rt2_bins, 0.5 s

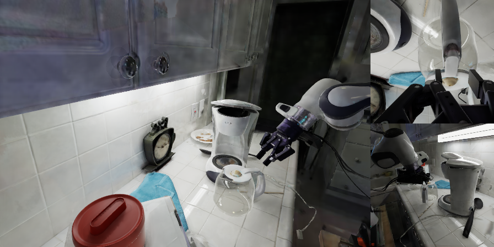R 400 -167 181, 47 38 -80, -64 77 0, 42. Camera 380 523 550, 41 -84 -36, -89 -46 4

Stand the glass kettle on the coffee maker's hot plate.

0 119 119 119 130 125 132 77
